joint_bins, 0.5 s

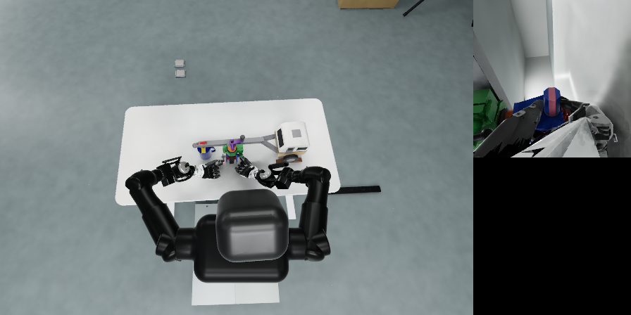R joints 73 -11 -25 83 104 -3 21, 444 -7 45, 87 48 -9, -12 3 -99, 19, tips -17 122 198, -18 161 214, -29 117 165, -49 121 160, -70 124 156. L joints -74 32 29 -77 -67 -8 18, 403 82 56, 53 -85 -4, -5 2 -100, 21, tips 20 109 206, 21 161 209, 30 114 158, 51 119 153, 72 125 149. Camera 2 26 1207, 35 -1 -94, 0 -100 1

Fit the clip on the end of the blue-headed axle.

128 128 128 128 128 128 128 0 128 128 128 128 128 128 128 128 128 128 128 128 128 128 128 129 125 127 137 126 126 134 0 128 128 128 128 128 128 128 128 128 128 128 128 128 128 128
